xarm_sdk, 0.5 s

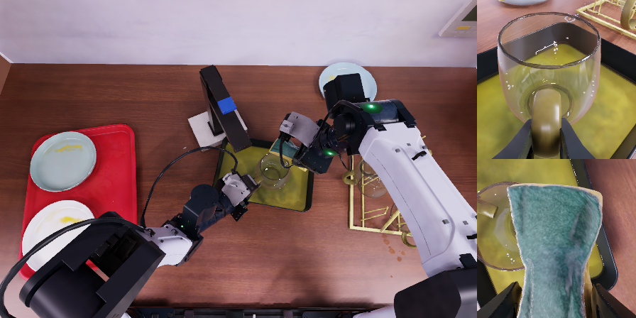R 381 -146 142, 15 28 -95, 88 -48 -1, 45. L 326 -36 63, 57 -74 -35, -79 -62 0, 17. Camera 149 -1 707, 36 1 -93, 2 -100 0
right.set_servo_cartesian([381.0, -145.9, 141.9, -179.6, -18.5, 61.2])
right.set_gripper_position(400)
left.set_servo_cartesian([326.1, -36.3, 63.5, 179.5, -69.3, -51.5])
left.set_gripper_position(152)

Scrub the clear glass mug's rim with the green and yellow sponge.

right.set_servo_cartesian([383.1, -148.4, 135.9, -180.0, -19.4, 62.5])
right.set_gripper_position(0)
left.set_servo_cartesian([326.6, -36.8, 63.5, 179.3, -69.4, -51.3])
left.set_gripper_position(0)
